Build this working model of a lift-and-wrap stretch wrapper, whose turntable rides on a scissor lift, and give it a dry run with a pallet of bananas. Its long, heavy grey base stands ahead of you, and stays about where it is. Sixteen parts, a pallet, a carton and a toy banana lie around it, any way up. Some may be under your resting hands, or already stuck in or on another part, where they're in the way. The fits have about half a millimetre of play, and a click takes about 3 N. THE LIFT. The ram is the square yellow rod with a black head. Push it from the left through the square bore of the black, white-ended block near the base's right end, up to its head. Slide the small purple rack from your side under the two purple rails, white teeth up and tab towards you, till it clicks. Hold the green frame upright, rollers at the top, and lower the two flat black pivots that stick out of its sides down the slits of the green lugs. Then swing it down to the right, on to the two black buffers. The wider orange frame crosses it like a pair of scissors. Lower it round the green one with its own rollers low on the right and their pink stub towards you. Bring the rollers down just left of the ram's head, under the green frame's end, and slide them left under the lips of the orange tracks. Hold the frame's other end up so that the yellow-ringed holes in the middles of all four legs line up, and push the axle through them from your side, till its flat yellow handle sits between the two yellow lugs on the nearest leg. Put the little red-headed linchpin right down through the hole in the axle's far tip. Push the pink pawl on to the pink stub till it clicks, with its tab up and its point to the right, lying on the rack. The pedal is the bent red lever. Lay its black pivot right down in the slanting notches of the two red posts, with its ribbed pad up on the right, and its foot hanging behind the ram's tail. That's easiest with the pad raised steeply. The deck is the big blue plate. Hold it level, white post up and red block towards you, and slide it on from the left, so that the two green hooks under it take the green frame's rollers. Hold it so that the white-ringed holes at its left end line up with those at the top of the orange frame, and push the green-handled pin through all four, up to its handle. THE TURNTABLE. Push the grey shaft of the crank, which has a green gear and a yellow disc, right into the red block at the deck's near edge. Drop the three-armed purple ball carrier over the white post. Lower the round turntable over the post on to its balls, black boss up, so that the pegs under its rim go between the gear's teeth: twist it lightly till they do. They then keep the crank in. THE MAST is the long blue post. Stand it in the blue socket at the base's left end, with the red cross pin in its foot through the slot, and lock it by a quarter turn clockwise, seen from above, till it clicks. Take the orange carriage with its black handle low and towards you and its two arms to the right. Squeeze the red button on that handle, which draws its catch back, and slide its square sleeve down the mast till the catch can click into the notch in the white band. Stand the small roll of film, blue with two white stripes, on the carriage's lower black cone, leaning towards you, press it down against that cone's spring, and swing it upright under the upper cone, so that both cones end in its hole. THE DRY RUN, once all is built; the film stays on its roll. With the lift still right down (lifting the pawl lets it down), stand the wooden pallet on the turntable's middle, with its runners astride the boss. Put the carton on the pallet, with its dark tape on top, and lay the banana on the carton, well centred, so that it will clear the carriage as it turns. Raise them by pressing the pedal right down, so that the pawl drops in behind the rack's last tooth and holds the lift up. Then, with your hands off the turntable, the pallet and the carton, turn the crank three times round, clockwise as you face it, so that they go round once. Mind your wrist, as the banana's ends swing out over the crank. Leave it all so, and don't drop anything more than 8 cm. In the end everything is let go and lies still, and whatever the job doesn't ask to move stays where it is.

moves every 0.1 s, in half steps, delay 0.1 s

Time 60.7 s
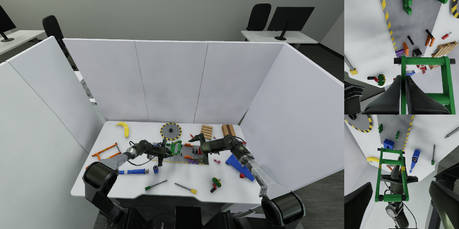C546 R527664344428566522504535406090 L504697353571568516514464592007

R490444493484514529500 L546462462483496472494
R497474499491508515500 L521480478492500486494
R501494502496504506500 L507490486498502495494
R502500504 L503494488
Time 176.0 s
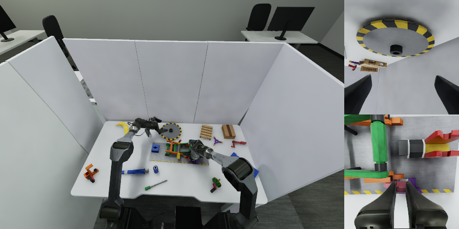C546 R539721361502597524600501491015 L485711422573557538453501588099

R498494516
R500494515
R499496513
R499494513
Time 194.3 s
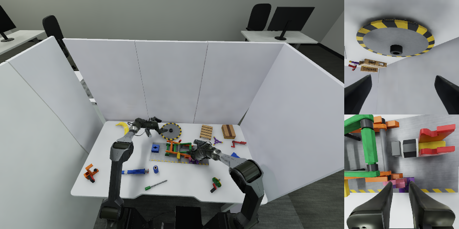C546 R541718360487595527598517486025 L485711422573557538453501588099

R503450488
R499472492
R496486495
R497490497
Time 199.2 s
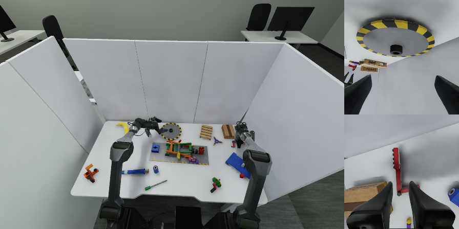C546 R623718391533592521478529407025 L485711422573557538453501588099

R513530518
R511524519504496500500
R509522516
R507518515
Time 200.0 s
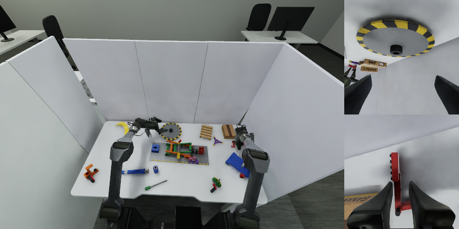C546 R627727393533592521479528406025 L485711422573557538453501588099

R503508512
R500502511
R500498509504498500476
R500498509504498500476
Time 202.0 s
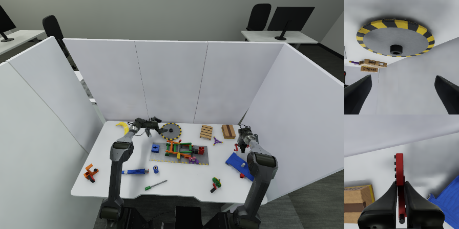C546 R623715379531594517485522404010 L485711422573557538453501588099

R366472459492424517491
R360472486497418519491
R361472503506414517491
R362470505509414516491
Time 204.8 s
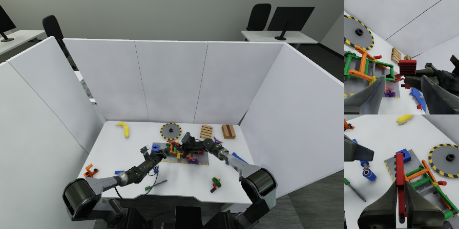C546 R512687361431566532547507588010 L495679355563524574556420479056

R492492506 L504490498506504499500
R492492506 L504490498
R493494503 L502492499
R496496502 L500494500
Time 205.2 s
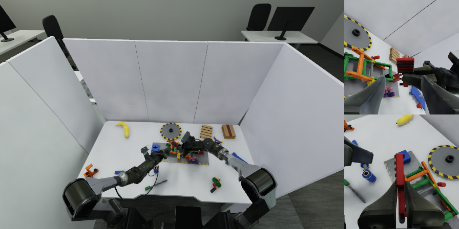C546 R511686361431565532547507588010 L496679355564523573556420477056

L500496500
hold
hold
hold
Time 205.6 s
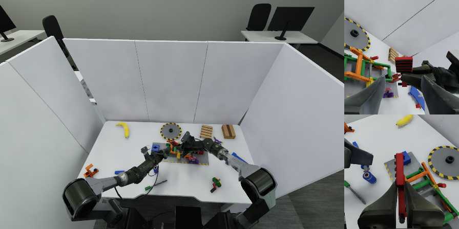C546 R511686362431564532548508587010 L496678355565522573555420476056

L514504516498498496500
L526506530499496494500
L536508541499494494500
L538508542501494493500
L534506537500496496500
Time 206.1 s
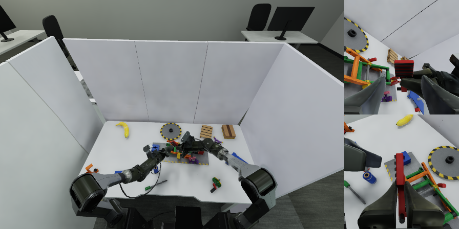C546 R511686362431564532548508587010 L499679359564521574553419477056

L529506531
L525506526501498497500
L521506521
L515506515
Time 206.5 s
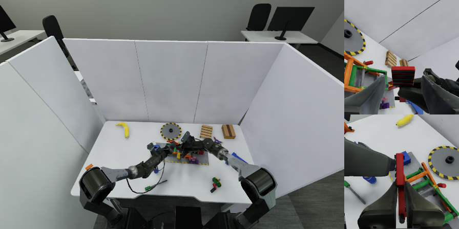C546 R511686362431564532548508587010 L503680363563519575552418477056

L514504516
L512504517
L513506520
L512506521
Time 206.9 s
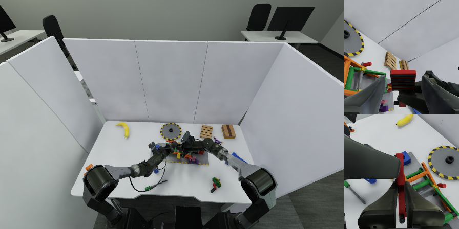C546 R511686362431564532548508587010 L505680365563518575552418477056

L509506516
L505504511
L503504507498498501472
L502504505498498501472
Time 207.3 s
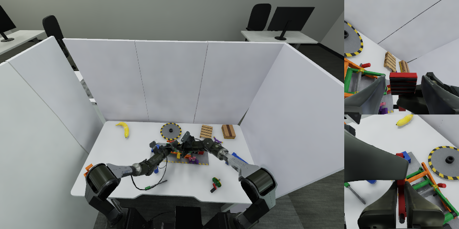C546 R511686362431564532548508587010 L506681367563518575551417477049

L502504505498498501484
L502504505498498501490
L502504505498500501490
L502504504498500501490
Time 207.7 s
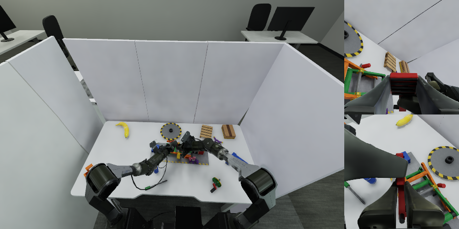C546 R511686362431564533548507587010 L506681367563518575551417477038

L501504502
L501504502
L501504502
R497500497
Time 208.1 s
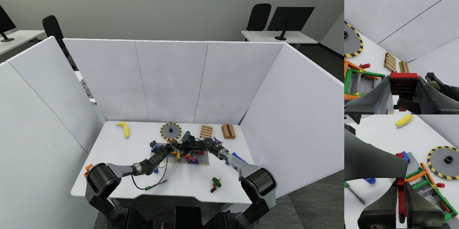C546 R511686362431564533548507587010 L506681367563518575551417477038

R497500497
R497500497
R497500497
R497500497
R497500497
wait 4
R498500496500498500516
R498500496500498500516
R499500498500498500512
R507500506 L499494498
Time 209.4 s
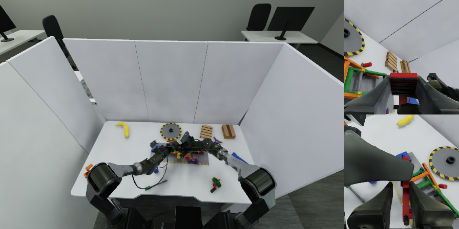C546 R510686361431564532547507588024 L506682367563520575552417479038

R508498507 L499494498
R508498507 L499494498
R522486499 L497494499
R533474492 L497494499
R546460481 L499496498
R556454473 L499496498
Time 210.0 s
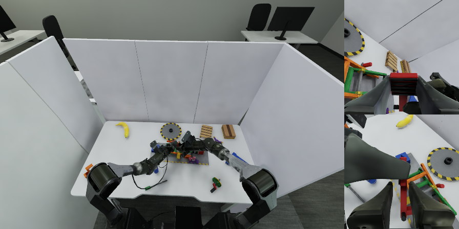C546 R512683361430564533547507588025 L506682367563520575552417479038

R551462473 L499496498
R546470475 L498496501
R529486482
R519498489
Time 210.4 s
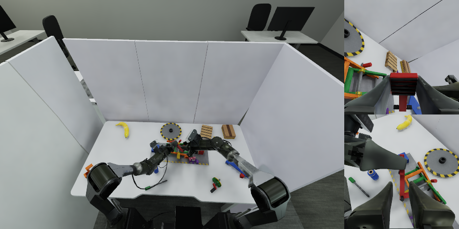C546 R519676358430563533547506588025 L506682367563520575552417478038

R510504493
R508504494
R508504494
R508504494
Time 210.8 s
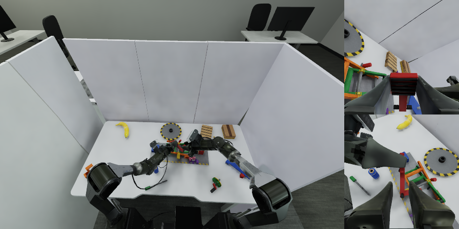C546 R520676358430563533547507588025 L506681367563520575552417478038

R506502495
R504500498
hold
hold
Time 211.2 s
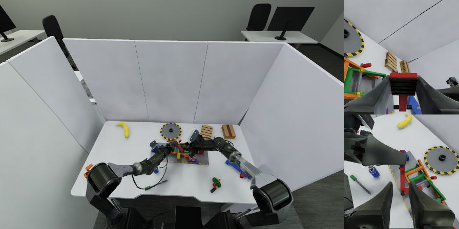C546 R521676357430564533547507588025 L506681367563520575552417478038

hold
R516504506501502497520 L503468503507500497490
R534510511504504494520 L508438507515500493490
R547514516505506491529 L514428546525494517490
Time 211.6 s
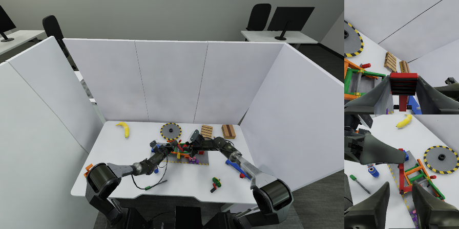C546 R522676358431564533548507587039 L506679367563518575551417477038

R551516517507506490520 L518432584532488543490
R555520515506506489529 L529474599527492569490
R559522513506506489520 L536522600515498583490
R564532511503506488527 L565560587496514579490
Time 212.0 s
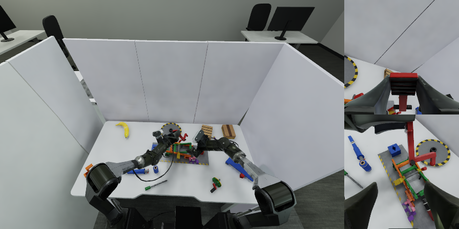C546 R530679359436567537552503585077 L510668380557516581568436465038

R567538507502504486518 L590574578483528569490
R580558497496506482509 L616576560465542549490
R592576490491506480500 L631576544453548536490
R593596472484506479500 L621562516469560534490
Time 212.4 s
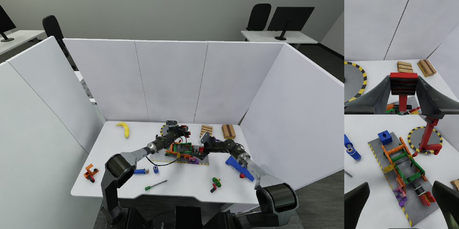C546 R542686360442572538556500583099 L526677393558541570581459457038

R587606459478504481500 L602548492490572535490
R575610442473502484500 L586526472512580532490
R570610436472502486500 L580508462524584524490
R553590441475500489500 L574494454531584515490
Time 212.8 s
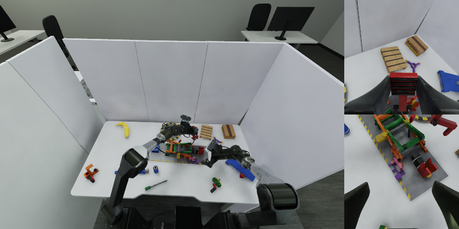C546 R556701352451582530559505581099 L542683394570556543566471431038

R540570452481500491500 L569486449534584507490
R523542474489500494500 L562480444539582498490
R513524490494500496500 L556476438541580493490
R506514499 L542496433535576491490
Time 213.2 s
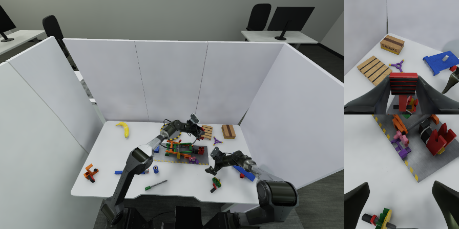C546 R562710345454586522560511580099 L554680386584551517524494403038

R503512501 L532520429527572492490
R503510503 L514554443508548499490
R503510503 L502578460493528503490
R503508501 L498580475489512505490
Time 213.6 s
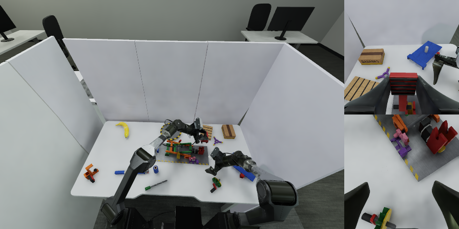C546 R562711345454586522559512580099 L558684378588548499496506400038

R501504502 L497574484490506502490
L500548489492504501490
L502524495495502498490
L501508497
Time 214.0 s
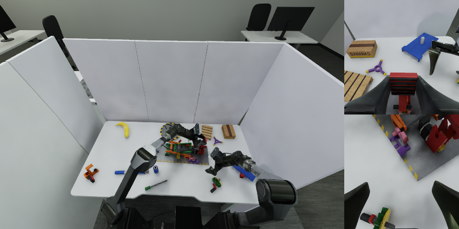C546 R563712345455587522560512579099 L557694376586550495493502400038

L500506496
L500506496495502498490
L500506496493502499490
L500504496
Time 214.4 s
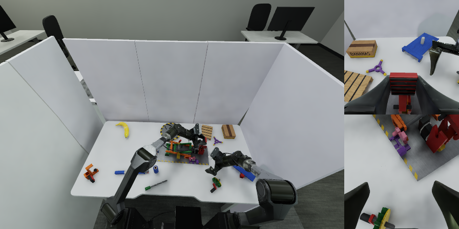C546 R563712345455587521560511579099 L557694376587550495493502400038

L500502496
L500498496
L500496496
L501496497
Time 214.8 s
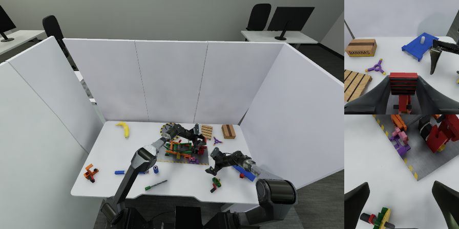C546 R563712345455587521560511579099 L557695376587549494493501400038

L501496497
hold
hold
hold
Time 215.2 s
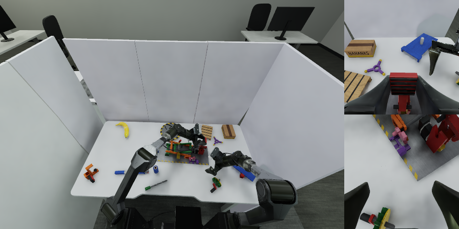C546 R563712345455587521560511579099 L557695376587549494492500400038

L503504497
L507508490
L505508491
L506510493
L507508492
L508504494
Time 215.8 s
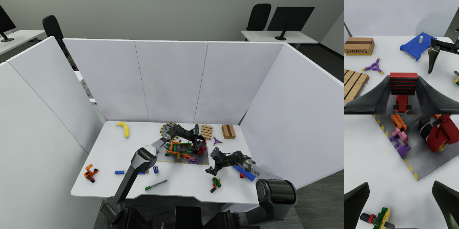C546 R563712345455587521560511579099 L557696375587549493492498400038

L506502495
L505500498
L505500498
L505498498
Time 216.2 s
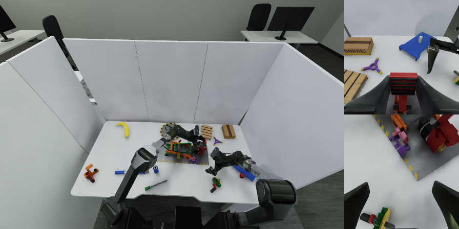C546 R563712345455587521560511579099 L557697375587549492492498400038

L505498498
L505498498
hold
hold
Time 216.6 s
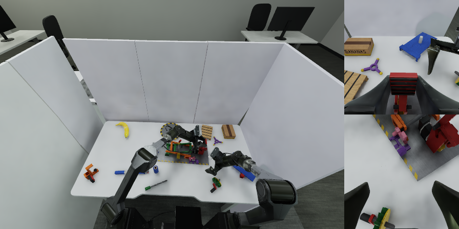C546 R563712345455587521560511579099 L558697374587549493492499400038

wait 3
L496498506
L494498511
L496498511
L496500511
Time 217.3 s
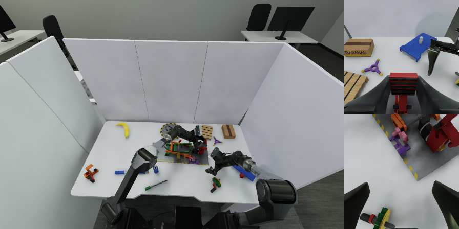C546 R563712345455587521560511579099 L558696375587549494492500400038

L495508509
L494512507
L494512505
L494512505
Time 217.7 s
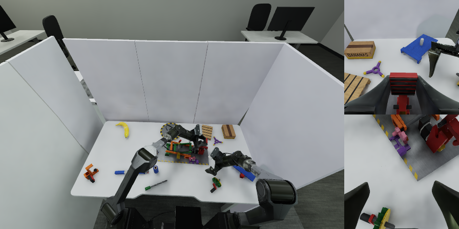C546 R563712345455587521560511579099 L559695375587548494492501400038

L495510504
L495506502
L498502501
hold
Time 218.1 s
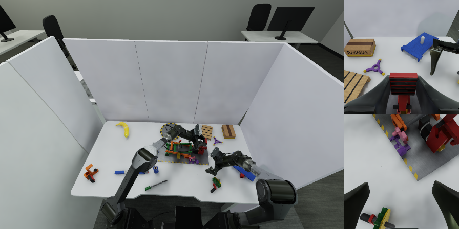C546 R563712345455587521560511579099 L558697376587549494493500400038

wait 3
L499502498
hold
L497504497
L498504496
